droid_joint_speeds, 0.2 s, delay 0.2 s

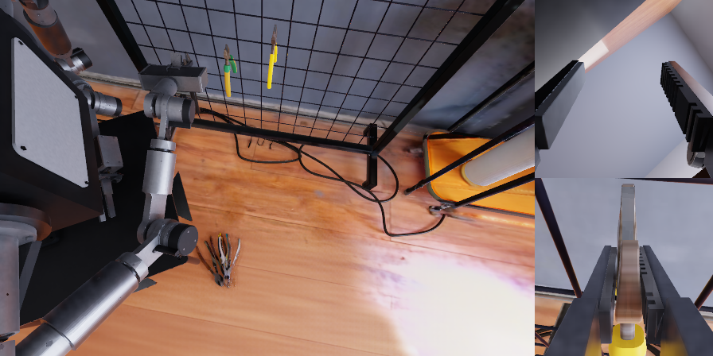R joints 138 -123 -139 -59 27 48 -6, 327 315 396, 35 82 -45, 92 -40 0, 11. L joints -72 -71 -31 128 -47 -42 92, 18 -80 384, -7 -97 -23, 77 -20 61, 42. Camera 317 -353 991, 16 34 -93, 93 -36 3

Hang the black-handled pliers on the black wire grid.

[-0.01, 0.00, -0.01, 0.01, 0.00, -0.02, 0.00, 0.73, 0.00, 0.00, 0.00, 0.00, 0.00, 0.00, 0.00, 0.54]
